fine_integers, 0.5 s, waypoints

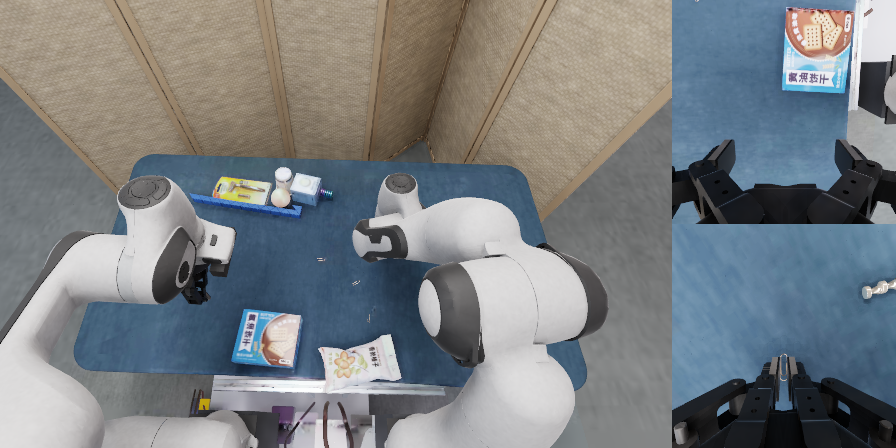R 521 -178 47, -1 -1 -100, -50 -87 1, 7. L 324 242 293, -2 3 -100, -100 5 3, 85. Camera 58 -38 1034, 48 1 -88, 1 -100 0
52053,-17780,4729,30259,-8085,-104,720,32423,24224,29348,-21605,22760,599,8486

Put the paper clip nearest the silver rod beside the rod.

54469,-25841,4924,30251,-8161,-51,21,32423,24222,29348,-21605,22760,598,8485
